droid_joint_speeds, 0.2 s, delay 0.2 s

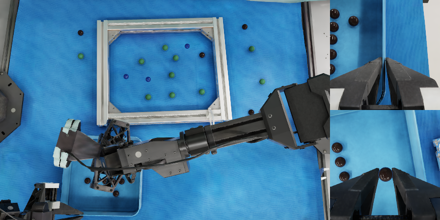R joints 14 43 -30 -13 54 31, -114 142 79, 8 41 -91, 98 -19 0, 14. L joints -65 8 44 -104 -44 54, -258 193 62, 0 -73 -68, -100 0 0, 3. Camera -159 11 791, 21 -3 -98, 2 -100 3

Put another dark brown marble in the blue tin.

[0.03, 0.22, -0.28, 0.00, 0.07, 0.01, 1.00, 0.00, 0.00, 0.00, 0.00, 0.00, 0.00, 1.00]
